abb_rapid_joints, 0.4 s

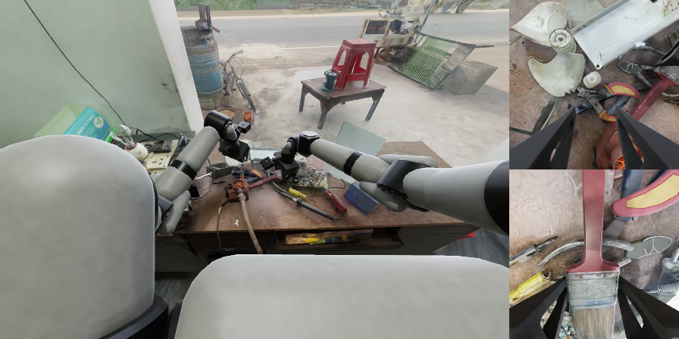R joints -40 13 -45 -64 -40 7 -75, 582 -53 36, -2 11 -99, 92 39 3, 58. L joints -25 20 -21 -98 18 75 -17, 607 121 117, 40 -25 -88, -51 -86 1, 49. Torso joints 678. Base. Camera 64 58 606, 69 1 -72, 1 -100 0
T_ROB_R: MoveAbsJ [-39.7,12.7,-45.4,-64.5,-39.9,7.3,-74.7], vmax, fine, tool0;
T_ROB_R: g_MoveTo 58.0;
T_ROB_L: MoveAbsJ [-25.2,20.3,-21.0,-97.7,17.8,75.5,-16.7], vmax, fine, tool0;
T_ROB_L: g_MoveTo 49.2;
Set_torso [677.9];
Set_base [0.0,0.0,0.0];

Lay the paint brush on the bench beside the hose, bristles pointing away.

T_ROB_R: MoveAbsJ [-43.1,17.6,-47.3,-74.0,-35.0,10.2,-79.6], vmax, fine, tool0;
T_ROB_R: g_MoveTo 49.7;
T_ROB_L: MoveAbsJ [-26.4,21.4,-22.3,-96.5,22.0,74.2,-14.0], vmax, fine, tool0;
T_ROB_L: g_MoveTo 49.7;
